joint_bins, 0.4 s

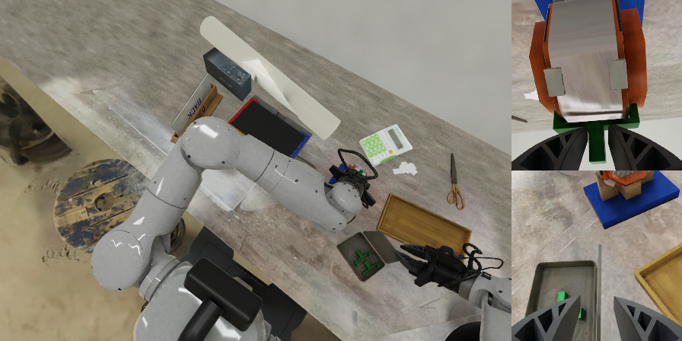R joints 53 -31 -90 -77 85 -6 72, 404 -342 118, 11 72 -69, 91 -36 -22, 25. L joints -19 -89 20 -91 31 2 -66, 522 -120 155, 74 -9 -67, 16 99 4, 24. Camera 119 -26 954, 28 20 -94, 57 -82 0

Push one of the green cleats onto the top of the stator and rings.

128 128 128 128 128 128 128 73 118 131 119 122 119 123 120 75
